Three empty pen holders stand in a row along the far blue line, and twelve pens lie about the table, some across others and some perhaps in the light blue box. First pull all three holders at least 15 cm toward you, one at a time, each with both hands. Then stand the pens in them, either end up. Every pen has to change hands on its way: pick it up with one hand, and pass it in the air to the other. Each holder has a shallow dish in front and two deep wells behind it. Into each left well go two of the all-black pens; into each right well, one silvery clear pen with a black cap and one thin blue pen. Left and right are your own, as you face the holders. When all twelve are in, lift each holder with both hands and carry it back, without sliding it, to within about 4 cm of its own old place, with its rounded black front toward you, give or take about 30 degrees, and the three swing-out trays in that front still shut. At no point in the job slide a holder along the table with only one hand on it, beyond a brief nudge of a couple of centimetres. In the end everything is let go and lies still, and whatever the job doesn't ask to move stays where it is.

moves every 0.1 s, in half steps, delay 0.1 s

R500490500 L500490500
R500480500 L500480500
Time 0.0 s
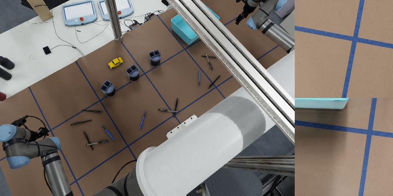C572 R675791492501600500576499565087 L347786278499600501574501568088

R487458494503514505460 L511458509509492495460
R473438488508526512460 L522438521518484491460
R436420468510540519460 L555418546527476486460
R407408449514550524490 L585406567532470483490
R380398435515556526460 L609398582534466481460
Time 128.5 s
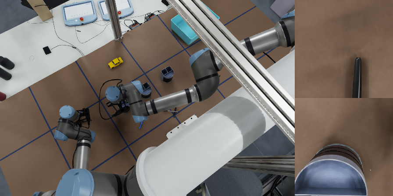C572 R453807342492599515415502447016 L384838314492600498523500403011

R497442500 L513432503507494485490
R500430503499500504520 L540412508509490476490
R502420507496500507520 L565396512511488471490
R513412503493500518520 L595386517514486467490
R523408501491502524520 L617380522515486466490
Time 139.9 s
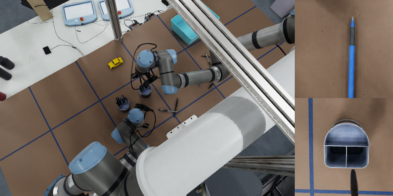C572 R492774377487598518417500444007 L489811304501600501594499466032

hold
hold
hold
hold
hold
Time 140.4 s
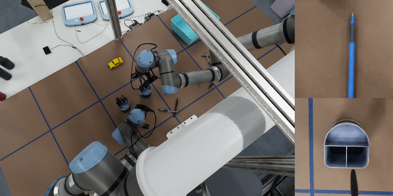C572 R492775377487598518417500444007 L490811303500600500594500466032

R501510496 L502506504
R504518493 L504514511
R505528491 L506524515
R506534489502502501493 L506530521
R508538491 L506534521
R508542491 L506534524
R506542492 L506534524
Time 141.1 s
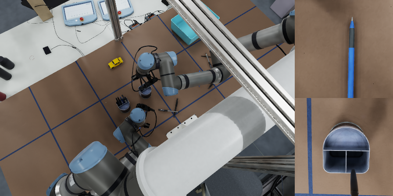C572 R492778376487597518417500444007 L491815305500600500594500466032

R505544494 L506534524
R505544494 L506534524
R502544494 L506534524
R502544494 L505534525
R502542494 L505534525
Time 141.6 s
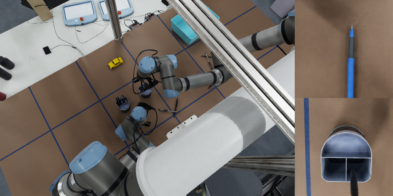C572 R493785374487597519417499445007 L492820308500600500594500466032

R504542495 L505534525
R504542495 L504534524
R504544495 L504534524
R504544495 L504534524
R504544495 L506534524
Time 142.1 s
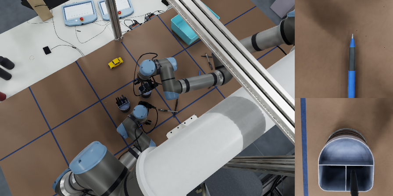C572 R494791374487597519417499445007 L493825312500600500594500466032

R502544494 L506536524
R502544494 L505536522
R502544494 L505536522
R504544495 L503538521
R504544495 L503538518
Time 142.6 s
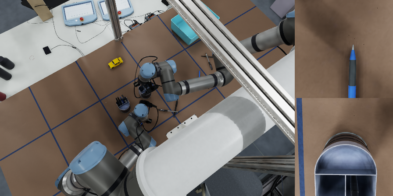C572 R494797373487597519417499445007 L494830315500600500594500466032

R504544495 L501538514
R504542495 L501540511
R504540495 L499538507
R504536495 L500536503
R503528497 L500526503500498500481
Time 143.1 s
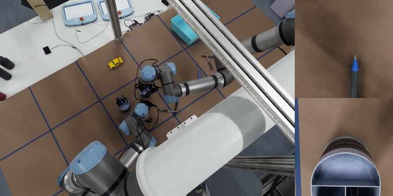C572 R495803372487597519417499445007 L495835317500600500594500466032

R501518498 L500518500500498500481
R501512498500502500514 L500512500500498500481
R500506500500502500508 L500506500
R500504500500502500508 L500504500500500500485
R500502500500502500508
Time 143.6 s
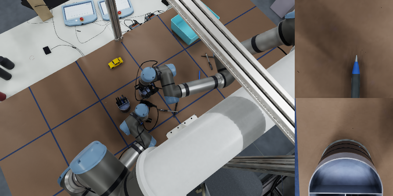C572 R495806372487597519417499445008 L495838317500600500594500467013

R500500500500500500506 L497502500500500500487
L497502500500500500487
L497500500500500500489
L500500500500500500492
R500486500 L500484500501502498494
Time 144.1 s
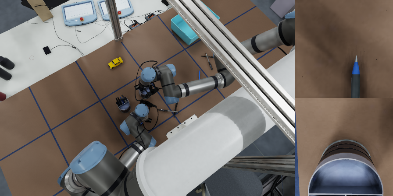C572 R495806372487597519416500445015 L495838317500600500594500467006

R500476500 L500470500504504495494
R500452500 L507440511513514487494
R497434500 L512414520524522481494
R505410497494502511520 L531386544532530474494
R515396491491502521520 L546366564537536471494
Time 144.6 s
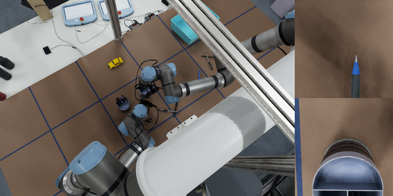C572 R496803372487597519416500445015 L496832318504600505593498462006

R551386480485502534520 L559352580540538471494
R551412485486502530520 L549382566532530477494
R579410477482502537512 L554378570532530477494
R598406469480504543500 L557374576533532476494
R619396463476504551500 L565362585536536472494
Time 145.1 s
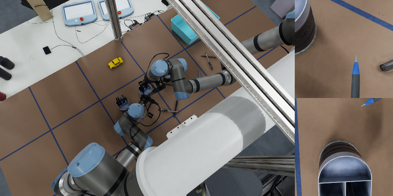C572 R502788369474596513417484446036 L503814328520596520584494446006

R633386455474504554500 L570350591538538469494
R607408464480504543500 L555380571530530476494
R610404464479504545500 L557376573532530474494
R614402462477504546500 L557372576533532476494
R627392460475504552500 L563360583536536472494
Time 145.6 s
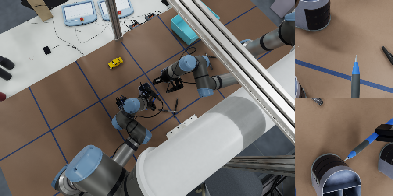C572 R518774364451587503423459451036 L512795340537587531573493431006

R618398460474504556500 L559370580540538471494
R607406464473504558500 L554382570541540469494
R576430474479502545500 L537416549532530477494
R550452484484502531500 L524444530521520484494
R528472492490500518500 L513468516512512492494
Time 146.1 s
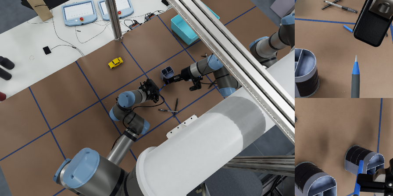C572 R534761358430571494437434459036 L520777351556574538558498419006

R514484496495500509500 L505484509507506495494
R507492498 L502492504
R501494498 L500496503
R501496498
hold
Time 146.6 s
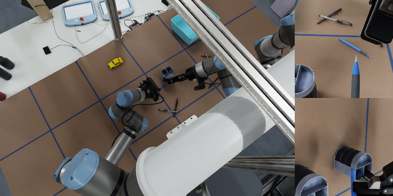C572 R537758358426566492441429461036 L521774352559571539555500416006

hold
hold
hold
hold
hold
R491506498 L506494502
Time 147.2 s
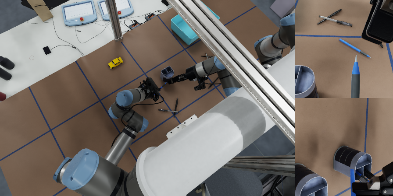C572 R537758358426566492441429461036 L521774353559571539555500416006

R487512497 L513488503
R481518498 L519482502
R477522497 L523478503
R474524497 L527478502
R474524497 L527476502
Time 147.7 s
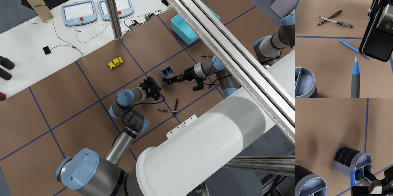C572 R535760357426566492441429461036 L523773353559571539555500416006

R481520498 L523482501
R486514499 L518486500
R493508499 L513492500
R496504499500500500465 L508496499
R497504500500500500465 L506498499
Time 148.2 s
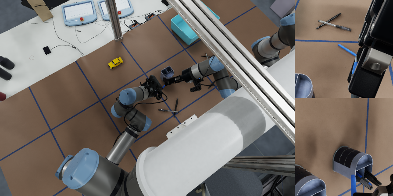C572 R533762357426566492441429461036 L525770353559571539555500416006

R497502500500500500465 L504498498
L504498498
R500502500500500500473
R500500500500500500488
R500500500500500500493 L501500498500500500526
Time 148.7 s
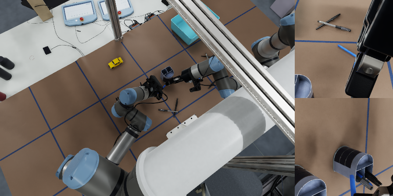C572 R532763357426567492441429461007 L526770353559571539555500416006

R500498500500500500493 L501498498500500500526
R500498500500500500493 L501498498500500500526
L501498498500500500526
R511488506 L492490494500500500521
R518480512 L483480489
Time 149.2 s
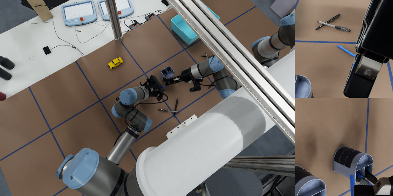C572 R532763357426567492441429461007 L526770353559571539555500416030

R529466519 L471468481
R538458523 L461460478
R530464520 L466466482
R523474513 L473476488
R514484509 L482486493
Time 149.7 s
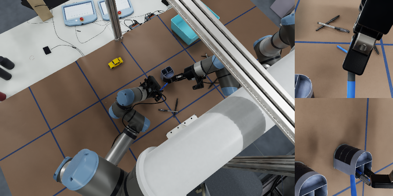C572 R536758359426567492441429461007 L523765351559571539555500416032

R509492505 L490494497
R505496504 L493498499
R503496503 L494500501
L494500501
hold
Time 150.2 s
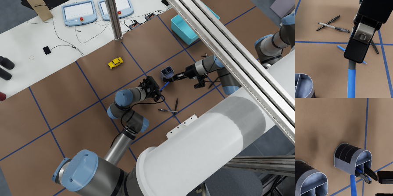C572 R537757360426567492441429461007 L522764350559571539555500416032

hold
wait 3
R498508506503500497493
R492526522509500489493
R484550551518498478493
R475576583528496466493
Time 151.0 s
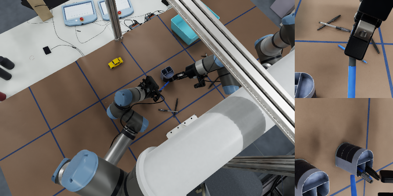C572 R537757360426567493440430461007 L521764350559571539555500417032

R473596618535496454493
R477604650538496441493
R485602675538496433493
R497590689536498426493
R508570694530500426493
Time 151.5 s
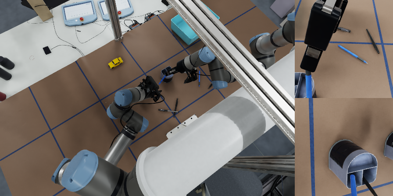C572 R534771379446584505426456449007 L521764350559571539555500416032

R520546686523502428493
R527526665515504435493
R530508636509504445493
R525500601505504460493
R517496564502504473493
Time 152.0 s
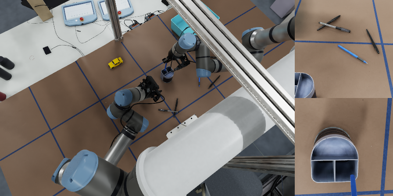C572 R536779405478596516416490446007 L521764350559571539555500416032

R511496537501502486493
R505498519501502493493
R501498508
R499500504
hold
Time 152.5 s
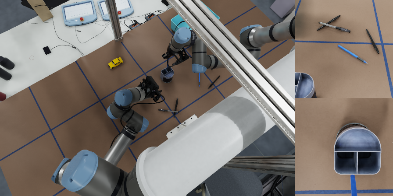C572 R538778411487598517415498447007 L521764350559571539555500416032

hold
L502506501500502503500
L505522507499504507500
L510548510499508517500
L515578513496512530500
L518606512496518543500
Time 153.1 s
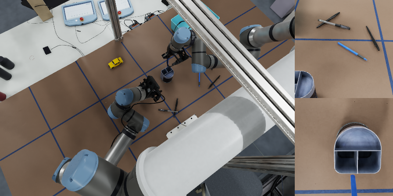C572 R538778412487598517415498447007 L522767351557573538554501416032

L522632505494526555500
L521648494489536564500
L519658477487546569500
L515660460481554573500
L510652444479560573500
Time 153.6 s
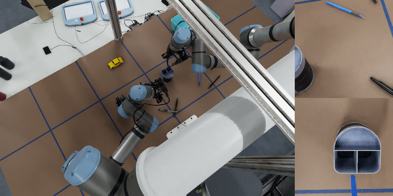C572 R538778411487598517415498447007 L525786351539588528539511409032

L506638433475564571500
L502618426472564565500
L499596426473560555500
L496572432475552546500
L496550448480540533500
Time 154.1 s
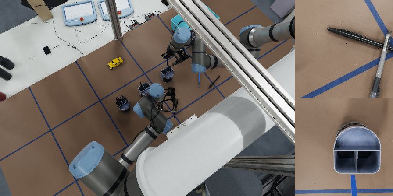C572 R538778411487598517415498447007 L526806342511599508505507400032

L498530465488526521500
L499516479493516512500
L499508489496508507500
L499504494
hold
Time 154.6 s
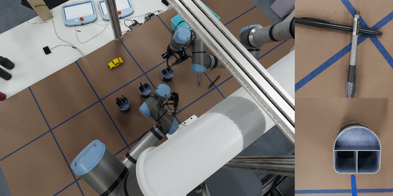C572 R538778411487598517415498447007 L525811337501600500491500400032

hold
hold
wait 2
R501510498 L506508499
R504520495 L513516500
R504528493 L518522500498502499500
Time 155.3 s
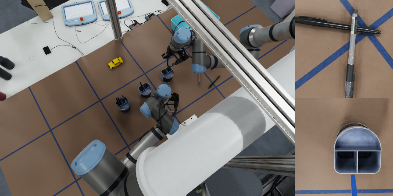C572 R538779411487598517415498447007 L525811336499600500490500401032

R505534491 L523528501
R506540492 L524530499
R506542492 L525532498
R506542492 L525532498501502498500
R505542494 L525532498
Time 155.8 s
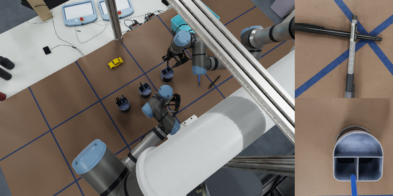C572 R539783410487598517415498447007 L529815336500600499489499401032

R505544494 L527532499501504498500
R504544495 L527532499
R504544495 L527532499
R504544495 L527532499
R504544495 L525532498
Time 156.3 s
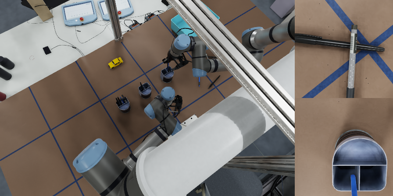C572 R540790409487598517415498447007 L532820336500600500487500401032

R504544495 L525534498500502500500
R503544497 L525534498
R503544497 L527534499
R503544497 L526534500500504500500
R504544495 L526532500
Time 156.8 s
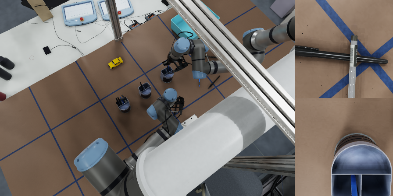C572 R540796408487598517415498447007 L536825335500600500486500401032

R504544495 L524534499
R504544495 L524534499
R502544494 L521536499
R502544494 L520536498500502500500
R504544495 L516538500
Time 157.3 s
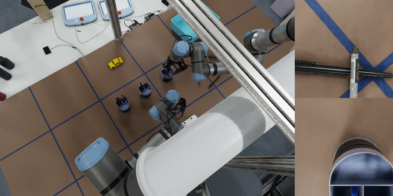C572 R541802407487598517415498447007 L540831335500600499485499401032

R504544495 L511538499
R503540497 L508536499
R503536497 L504534501
R501528498 L503524500501500498486
R501518498 L502516501501500498486
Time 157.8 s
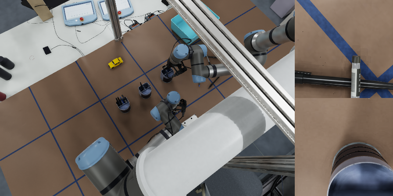C572 R541808407487598517415498447007 L541836335500600499484499401032

R500512500500500500514 L502510501501500498486
R500506500500500500509 L500506500
R500504500500500500509 L498504499500500500488
R502502501500500500509
R500502503500500500506 L498502499500500500482
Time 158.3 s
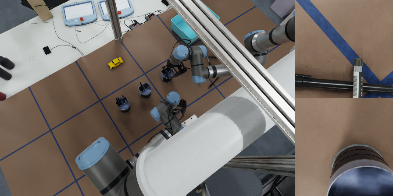C572 R541810406487598517415498447014 L542838335500600500484500401018

R500500503 L498500499500500500482
L498500499500500500485
L500498500500500500487
R500488500 L500486500500500500491
R500478500 L500476500500500500491
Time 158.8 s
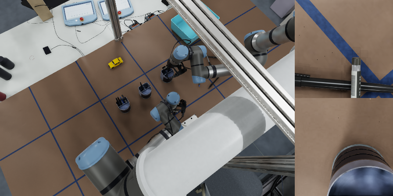C572 R541810406487598517415498447016 L541838335500600500484500401010

R500458500 L497452500502492491491
R498440499 L492434501504484483491
R494422495498500506520 L472414503506476474491
R492410491495500509520 L453398503507472470491
R479402462492500519520 L436388502508468465491
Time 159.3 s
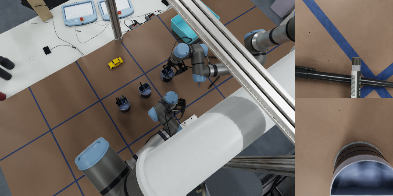C572 R542805407487598517415498447016 L540831335506600501489502401010

R465396435488502527520 L423380502508468462491
R451394402486502533512 L415376500508468462491
R439392379484502538500 L409374500508466462491
R431394360482502540500 L408374499508466462491
R445416387487500531500 L430404499507474472491
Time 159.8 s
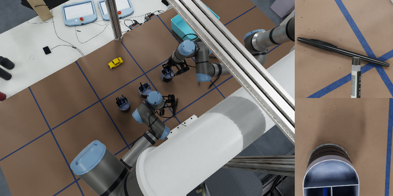C572 R536790397474596512416484448036 L529814335524597508507506400010

R442416382487500531500 L430404499507474472491
R440414378486500533500 L428402500506474471491
R435406366485502534500 L419392501508472468491
R447422391487502528500 L435412501506478474491
R444418386486502530500 L430408499507476472491
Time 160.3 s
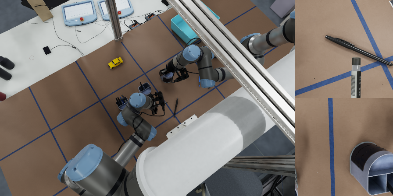C572 R527777379458591505420466451036 L518799334537592515523507403010

R442414382486502533500 L428402500506476471491
R435406368485502534500 L420392499508472468491
R430398356484502538500 L412384500508470465491
R445418387486500530500 L430408499506476474491
R443416383487500531500 L429406498507476472491
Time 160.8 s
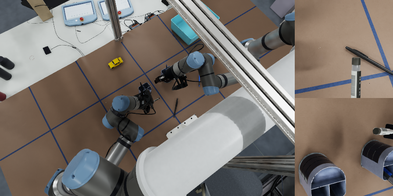C572 R518765361444583500426450454036 L506784334548584524537506407010

R443412380486500533500 L426402498506476471491
R445416384485502534500 L430408499508472468491
R449420393484502538500 L435412501508470465491
R463440423486502530500 L452438499506476474491
R477460450491502521500 L467460499502484481491
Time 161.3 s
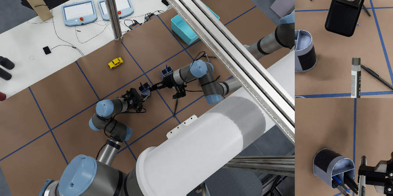C572 R510753344431572494436435459036 L496771334557575535550502413010

R487478471494500511500 L482478500502490488491
R493488484498500506500 L490488500501496496491
R496494492 L494494501
R497496495 L497496500
R498496496
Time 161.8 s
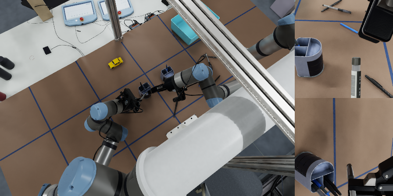C572 R508750339426567493440430461036 L493767334559571538555500416010

hold
hold
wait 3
R494506501 L506496502
R490510500 L510492503
R484516497 L517486504
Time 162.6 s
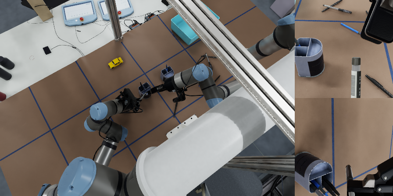C572 R507749339426567493441429461036 L493767334559571539555500416010

R481518498 L520482504
R478520498 L524482502
R477520499 L526480503
R482516500 L520486501
R487512500 L514490501
